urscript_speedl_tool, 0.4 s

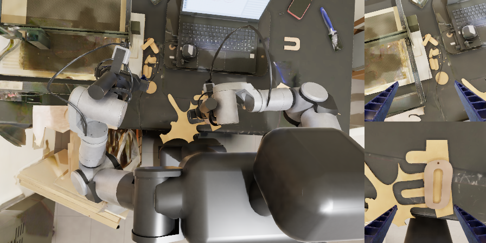R 189 935 39, -2 100 0, 99 2 11, 103. L -116 780 180, 15 83 54, 96 1 -28, 103. Camera 992, 9 100 1, 100 -9 0

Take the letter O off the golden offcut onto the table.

speedl(in_tool([-0.001, 0.003, 0.001, -0.02, 0.01, 0.01]), a=5) # right
rq_move(0) # right
speedl(in_tool([0.000, 0.000, 0.000, 0.00, 0.00, 0.00]), a=5) # left
rq_move(0) # left
